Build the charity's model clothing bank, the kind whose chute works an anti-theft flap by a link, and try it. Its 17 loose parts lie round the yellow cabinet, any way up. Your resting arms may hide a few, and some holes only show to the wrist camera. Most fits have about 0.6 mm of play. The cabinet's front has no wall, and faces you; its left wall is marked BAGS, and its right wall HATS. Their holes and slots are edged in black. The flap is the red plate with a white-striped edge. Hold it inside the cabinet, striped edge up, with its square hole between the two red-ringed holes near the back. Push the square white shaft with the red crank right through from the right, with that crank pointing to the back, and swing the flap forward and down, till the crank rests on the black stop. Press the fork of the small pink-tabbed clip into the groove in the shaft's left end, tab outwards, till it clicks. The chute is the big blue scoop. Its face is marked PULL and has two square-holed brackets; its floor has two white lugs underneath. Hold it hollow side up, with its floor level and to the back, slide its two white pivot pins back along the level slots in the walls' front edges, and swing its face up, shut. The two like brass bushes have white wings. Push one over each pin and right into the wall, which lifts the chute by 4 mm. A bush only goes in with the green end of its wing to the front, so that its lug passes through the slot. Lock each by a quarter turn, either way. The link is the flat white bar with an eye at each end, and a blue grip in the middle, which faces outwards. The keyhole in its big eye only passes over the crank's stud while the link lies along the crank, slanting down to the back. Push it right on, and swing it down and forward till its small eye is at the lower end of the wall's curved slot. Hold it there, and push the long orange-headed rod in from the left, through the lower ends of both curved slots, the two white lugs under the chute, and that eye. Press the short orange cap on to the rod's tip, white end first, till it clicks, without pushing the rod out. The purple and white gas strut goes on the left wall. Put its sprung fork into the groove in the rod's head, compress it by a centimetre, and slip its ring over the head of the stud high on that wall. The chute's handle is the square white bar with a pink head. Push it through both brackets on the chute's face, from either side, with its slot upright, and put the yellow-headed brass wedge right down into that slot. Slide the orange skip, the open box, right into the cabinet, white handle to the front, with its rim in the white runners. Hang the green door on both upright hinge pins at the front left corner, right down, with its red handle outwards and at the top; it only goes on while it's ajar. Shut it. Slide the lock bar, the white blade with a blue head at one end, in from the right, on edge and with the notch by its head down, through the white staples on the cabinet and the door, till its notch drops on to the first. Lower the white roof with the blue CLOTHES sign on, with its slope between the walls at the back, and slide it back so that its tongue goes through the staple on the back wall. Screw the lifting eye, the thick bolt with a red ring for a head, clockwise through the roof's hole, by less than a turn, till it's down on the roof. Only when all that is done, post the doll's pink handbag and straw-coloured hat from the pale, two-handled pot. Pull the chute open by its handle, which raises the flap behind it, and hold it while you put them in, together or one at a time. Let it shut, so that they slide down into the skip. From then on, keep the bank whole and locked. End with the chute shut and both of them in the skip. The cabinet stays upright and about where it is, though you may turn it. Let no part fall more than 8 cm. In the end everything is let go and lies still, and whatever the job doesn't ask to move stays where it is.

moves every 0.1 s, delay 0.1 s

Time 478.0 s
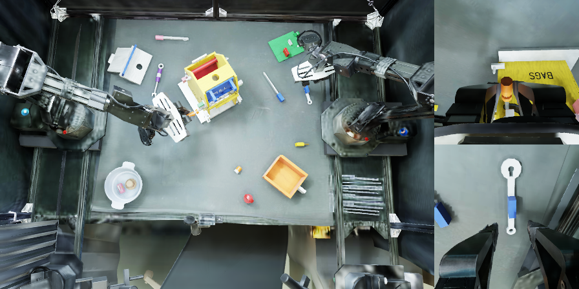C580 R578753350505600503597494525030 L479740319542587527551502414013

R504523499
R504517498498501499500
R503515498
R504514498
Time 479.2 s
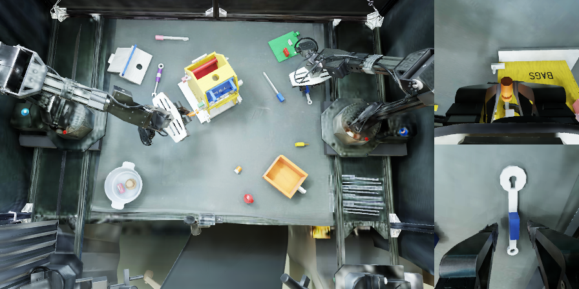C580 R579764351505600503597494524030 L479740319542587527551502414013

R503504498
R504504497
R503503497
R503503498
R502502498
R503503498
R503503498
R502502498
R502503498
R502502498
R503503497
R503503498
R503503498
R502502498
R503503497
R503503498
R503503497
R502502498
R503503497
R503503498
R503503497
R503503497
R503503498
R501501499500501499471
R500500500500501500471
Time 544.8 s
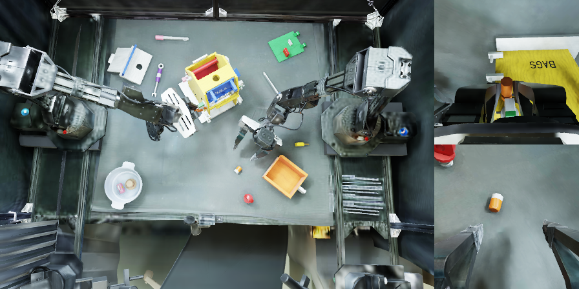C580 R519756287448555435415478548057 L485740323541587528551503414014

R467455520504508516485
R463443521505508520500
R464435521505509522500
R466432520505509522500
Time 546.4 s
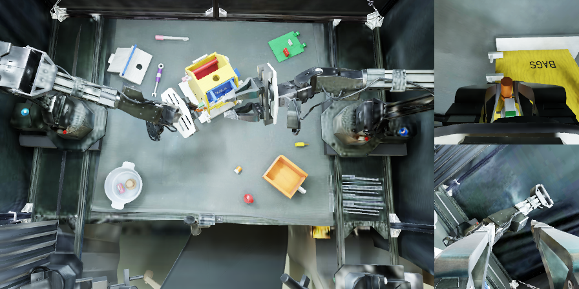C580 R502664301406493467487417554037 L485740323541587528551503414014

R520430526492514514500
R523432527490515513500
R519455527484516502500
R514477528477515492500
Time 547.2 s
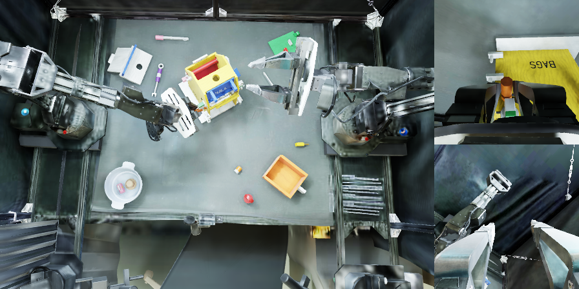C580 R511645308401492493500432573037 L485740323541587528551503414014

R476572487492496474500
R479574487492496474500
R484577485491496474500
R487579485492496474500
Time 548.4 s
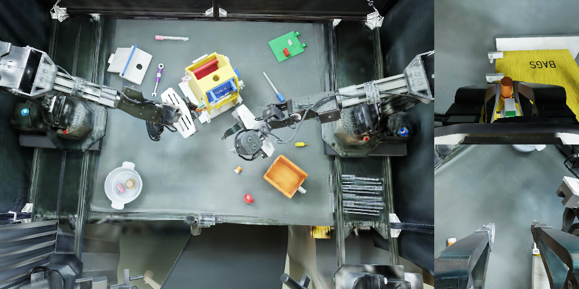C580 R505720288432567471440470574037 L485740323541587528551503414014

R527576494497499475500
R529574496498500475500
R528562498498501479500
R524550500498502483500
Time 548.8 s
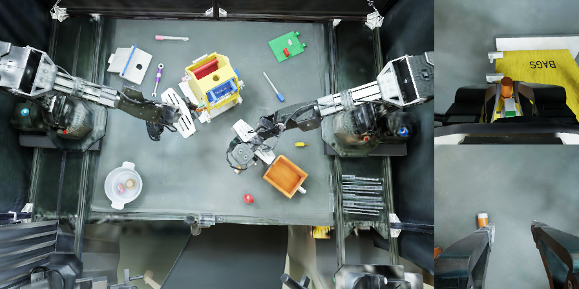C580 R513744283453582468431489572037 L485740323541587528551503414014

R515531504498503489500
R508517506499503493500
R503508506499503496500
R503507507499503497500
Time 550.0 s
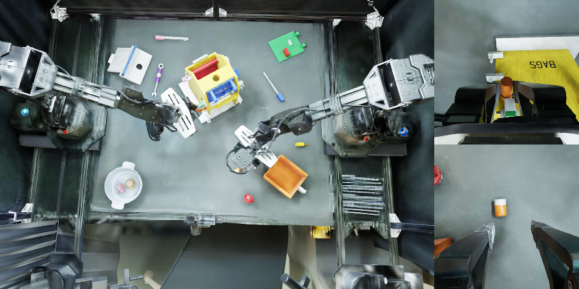C580 R518753282463586466429497571037 L485740323541587528551503414014

R501506508500504498500
R501505507499504498500
R501506508499504497500
R502505507499503497500
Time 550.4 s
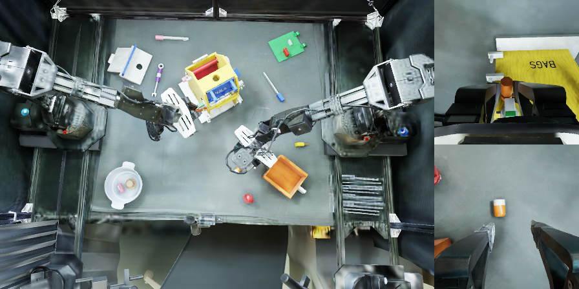C580 R518753282462586467430497571037 L485740323541587528551503414014

R502506507499503497500
R501506507499504498500
R500505507499504498500
R500505507499504498500
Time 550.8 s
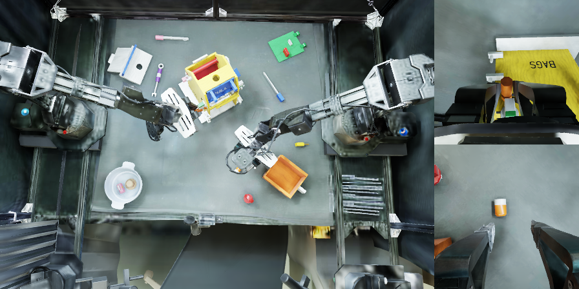C580 R518754282463587466430497571037 L485740323541587528551503414014

R501505507499503498500
R501505508499503498500
R501506507499504497500
R502505508499504497500
R501505508499504498500
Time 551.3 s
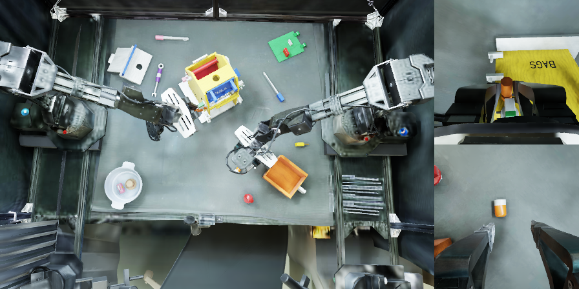C580 R518754282463586466429497571037 L485740323541587528551503414014

R501505508499504498500
R501506508500503498500
R500507506500503498500
R500510505499503497500
R500511504499504497500
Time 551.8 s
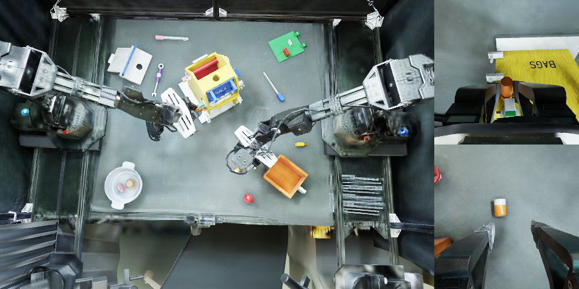C580 R518754282463587467429497571037 L485740323541587528551503414014

R499511503499504497500
R498512502499503498500
R498510503499503498500
R497510503499503498500
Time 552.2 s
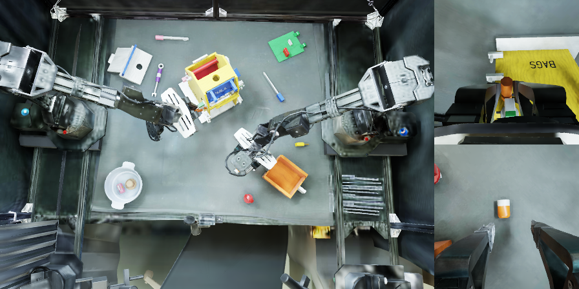C580 R518757281464587467429498571037 L485740323541587528551503414014

R497510503499503498500
R496509502499503498500
R495508502498503499500
R494509502499503499500
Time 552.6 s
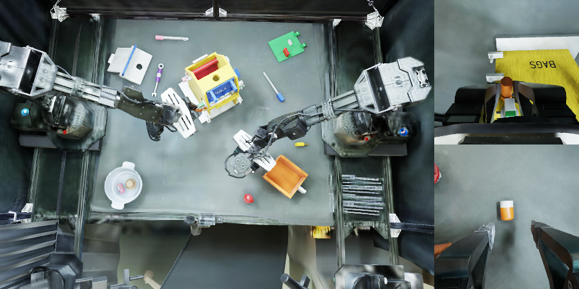C580 R519759280466588466429499570037 L485740323541587528551503414014

R495509503499503499500
R495508502499503499500
R495508502499503499500
R494508503499504499500
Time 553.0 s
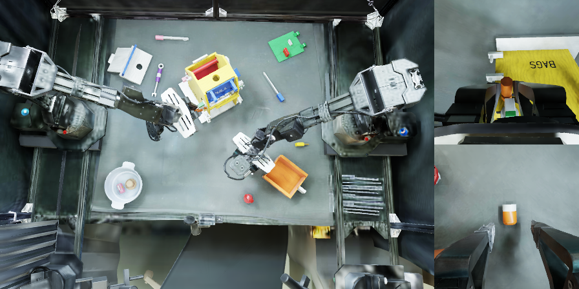C580 R518762278466588466429500570037 L485740323541587528551503414014

R495508503499503499500
R495509502499503499500
R495508503498503499500
R495506504499503499500
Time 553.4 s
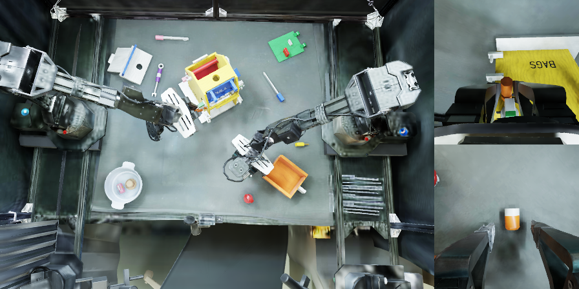C580 R518764277466588466429500570037 L485740323541587528551503414014

R496506505499503499500
R496505505499503499500
R496506506499504499500
R495505506499504499500
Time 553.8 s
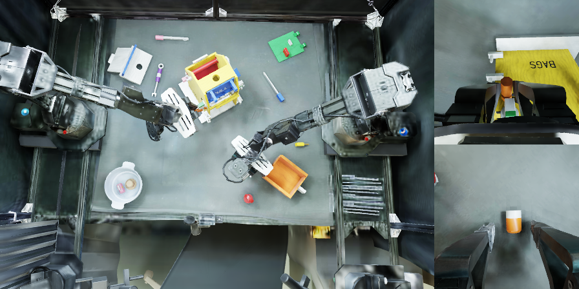C580 R518766277467588465429500570037 L485740323541587528551503414014

R496505506499503499500
R496505506499503499500
R495505507499503500500
R497506506499503499500
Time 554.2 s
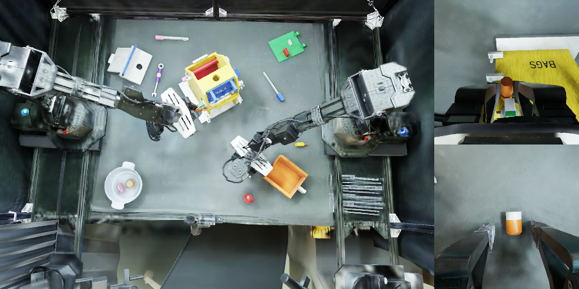C580 R517766276467588465428500570037 L485740323541587528551503414014

R498508507499504499500
R500500500500500500500
R500500500
hold
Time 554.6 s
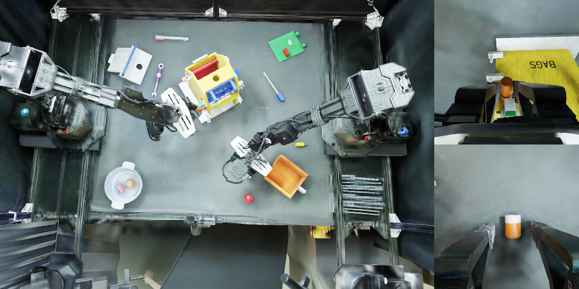C580 R517766276466587465428499569037 L485740323541587528551503414014

R498501504
R497500506499503499500
R497500506499503499500
R497500506499503500464
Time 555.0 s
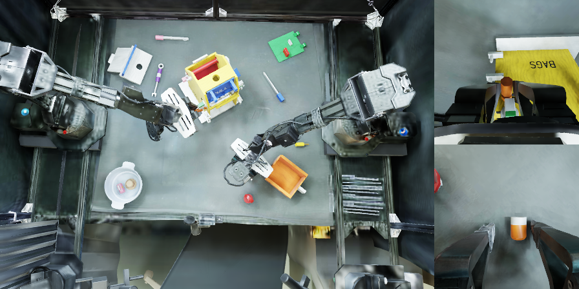C580 R517766275466587465426499567037 L485740323541587528551503414014

R497500506499504500464
R498502506499504499478
R499501506499503499486
R499501507499503499486
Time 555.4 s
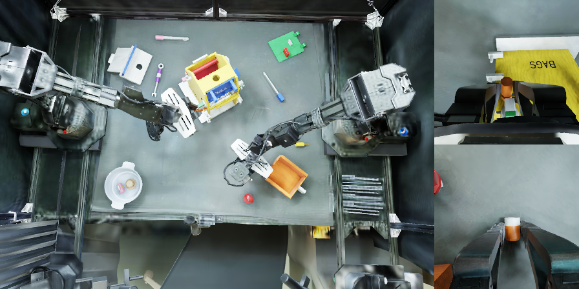C580 R517766274466587465426499568015 L485740323541587528551503414014

R498501507499504499486
R498501507499504499490
R498501507499503499490
R498501507499503499490
R499501507499503499490
R498501507499504499490
R499502508499504498490
R498501507499503499490
R498501507499503499490
R498501507499504499490
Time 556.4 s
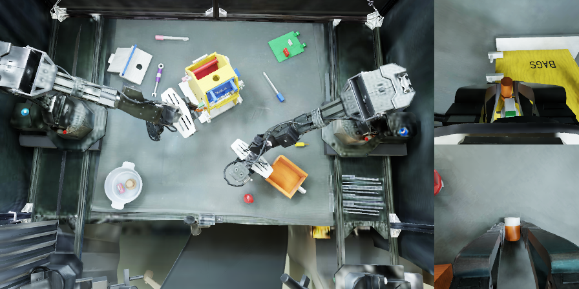C580 R517766274466587465426499568015 L485740323541587528551503414014

R499502507499504499490
R497501508499504499490
R499501507499503499490
R499502508499503499490
R498501507499503499490
R499501507499504498490
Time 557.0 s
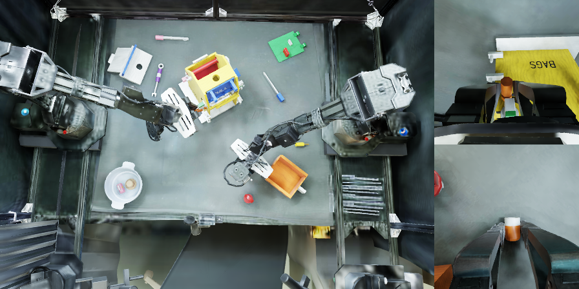C580 R517766274466587464426499568015 L485740323541587528551503414014

R499502508499504498490
R498501507499503499490
R497501508499504499490
R498501508499504499490
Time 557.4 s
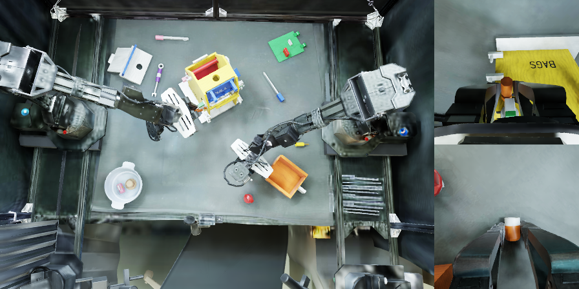C580 R517766274466587464426499568015 L485740323541587528551503414014

R497501507499503499490
R498501508499503499490
R498501508499504499490
R498501508499504499490
R498501508499504499490
R498502508499503499490
R497495507499503499490
R498489506499504499490
R497479506498504500490
R495471506498503500490
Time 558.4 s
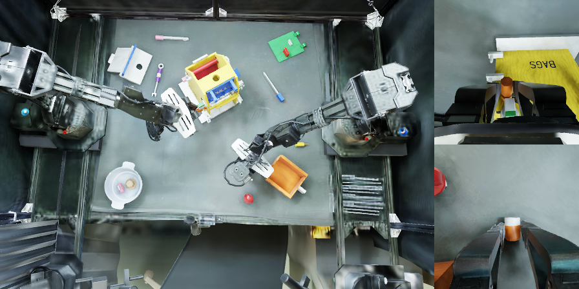C580 R518764274467587464427500568015 L485740323541587528551503414014

R498472519499505500490
R500474533499507500490
R503480554499510500490
R510486568499512499490
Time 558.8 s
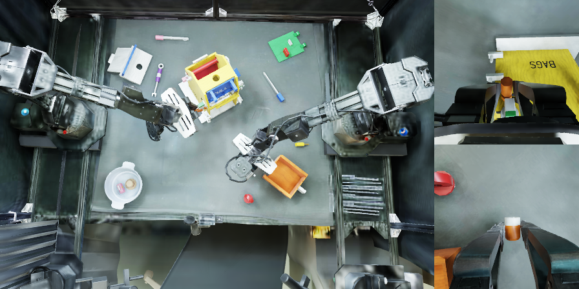C580 R518754278465586464427499569015 L485740323541587528551503414014

R514489575499512498490
R515491577499512498490
R517492576498511498490
R518492576498511498490
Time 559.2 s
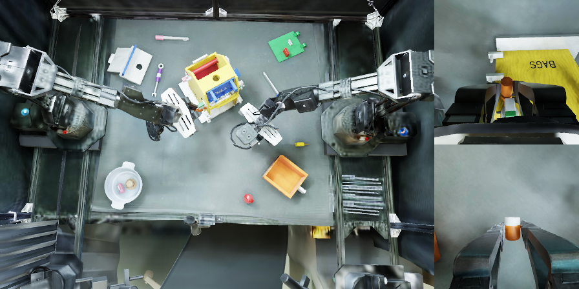C580 R522750302462587468434498575015 L485740323541587528551503414014

R519491575497511498490
R519490575497511498490
R517489574498511499490
R516488574498511500490
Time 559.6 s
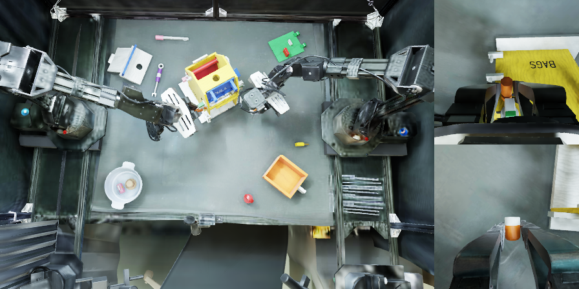C580 R529746326461587471440500580015 L485740323541587528551503414014

R513489569498511500490
R511491565498512500490
R501494540498509500490
R493498516498506500490
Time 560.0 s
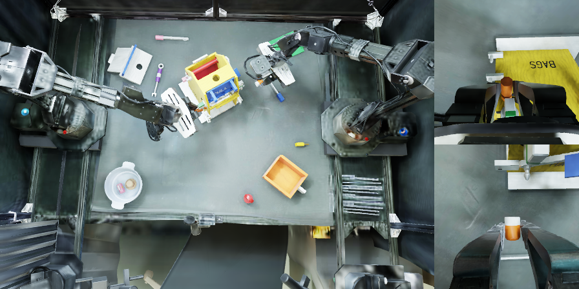C580 R532742347458587475448499586015 L485740323541587528551503414014

R489500502498503500490
R489501500498503500490
R493501502498503500490
R496501506498504500490
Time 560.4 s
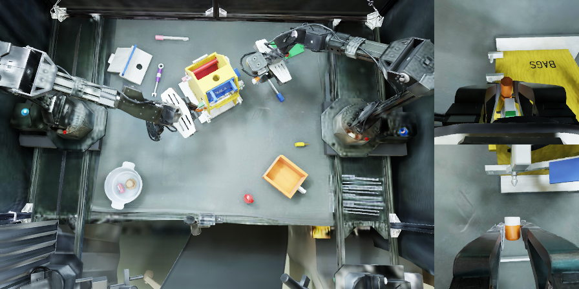C580 R529742347458587475449500586015 L485740323541587528551503414014

R499500507498504500490
R500501507498504500490
R500501506498504500490
R500501505498503500490
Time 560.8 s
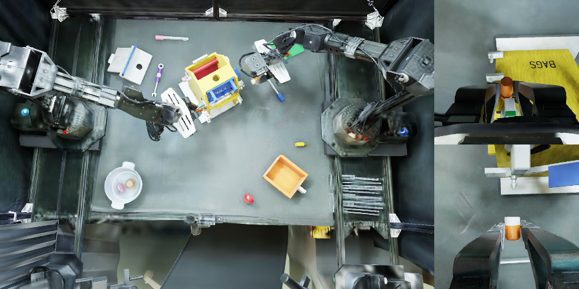C580 R529742347458587475449500586015 L485740323541587528551503414014

R500501506498504500490
R500501506498504500490
R500501506498504500490
R500501506498503500490
R500502505497503500490
R500501506498503500490
R500500506498504501490
R500500506498504501490
R500500506498504500490
R500500506498503500490
R501501506498503500490
R500500506498503500490
R500500506498504501490
R500500507498504501490
R500500506498503500490
R501500506498503500490
R501501506498503500490
R501501506498504500490
R500500506498503501490
R496500504497503500490
R494500502496503499490
R492499501496503498490
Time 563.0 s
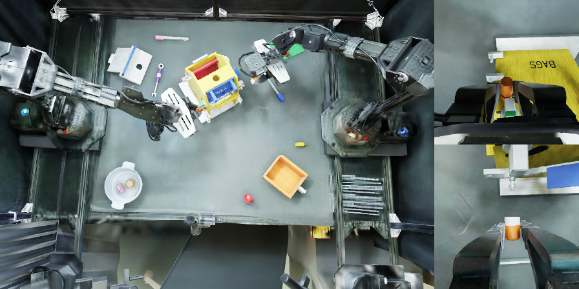C580 R528742347458587475449500586015 L485740323541587528551503414014

R495500502497504499490
R495499503497503499490
R495500504497503499490
R493499503497503499490
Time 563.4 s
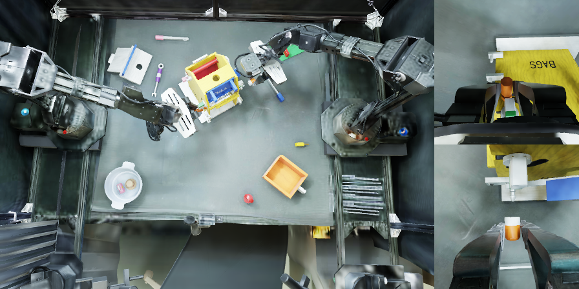C580 R526741346459588474449502586015 L485740323541587528551503414014

R494500502497504499490
R495500503497503499490
R498500505497503499490
R500500506498503500490
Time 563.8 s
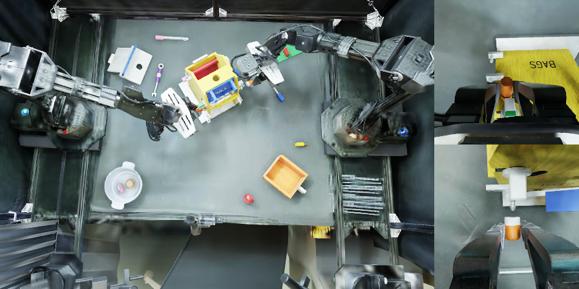C580 R524741345460588472449504586015 L485740323541587528551503414014

R500500506498504500490
R500501507498504500490
R500501507498504500490
R500501506498503500490
R500500507498504500490
R500501506498503500490
R500501506498503500490
R500500506498503500490
R500500506498503500490
R500500506498503500490
R500501507498504500490
R500500507498504500490
R500501507498504500490
R500501507498504500490
R500501507498504500490
R501501506498504500490
R500501506498503500490
R500501506498504500490
R501501506498503500490
R500501507498503500490
R500500506498503500490
R501501507498504500490
R500501507498504500490
R499500506498504501490
R499500507498504501490
R500500506497504501490
R501500506497504500490
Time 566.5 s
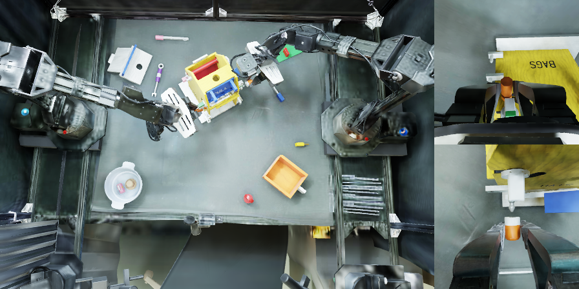C580 R524741345460588472449504586015 L485740323541587528551503414014

R501500506498504500490
R500500507498504500490
R501500507498504500490
R500500507498504500490
R501501507498504500490
R500500507498504500490
R500500507498504500490
R501501507498503500490
R500500507498503500490
R500500507498504500490
R500500507498504501490
R500500506498503500490
R501501506498503500490
R501501507498503500490
R500500507498504500490
R501501507498504500490
R500500507498504500490
R500500506498503500490
R501500507498503500490
R500500507498504500490
R500501506498504500490
R500501507498504500490
R499500506498503501490
R497500505498503501490
R496501504498504500490
R495501503498503500490
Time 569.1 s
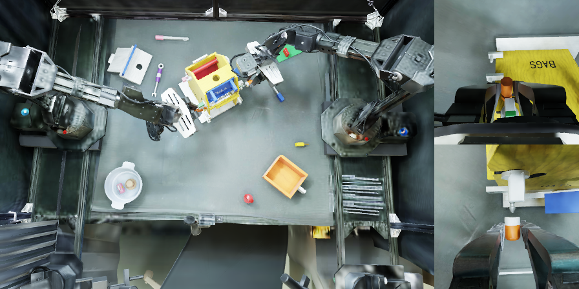C580 R524741344460587472449504586015 L485740323541587528551503414014

R495501504498503500490
R495500504498504500490
R495500504498504500490
R495500503498503500490
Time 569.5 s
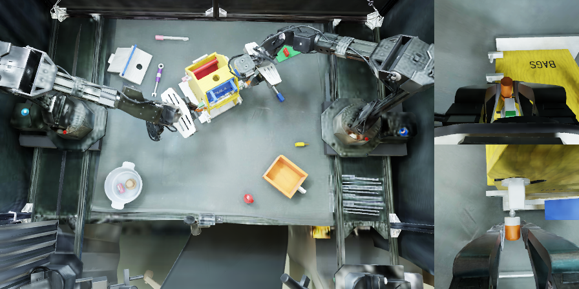C580 R522741344461588472449505586015 L485740323541587528551503414014

R494501502498503501490
R494501502498503500490
R494501501498503500490
R500500500500500500490
